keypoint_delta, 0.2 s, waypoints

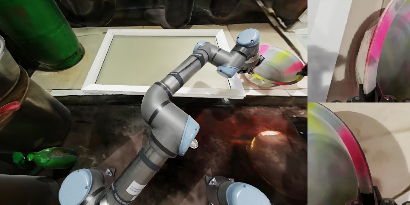R 810 557 477, -9 92 38, 79 30 -53, 16. L 545 560 517, 59 79 17, 76 -61 21, 17. Camera 754, -4 87 49, 100 4 0

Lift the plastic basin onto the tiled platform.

R500504500513505491487495508 L500500500488511497513490504
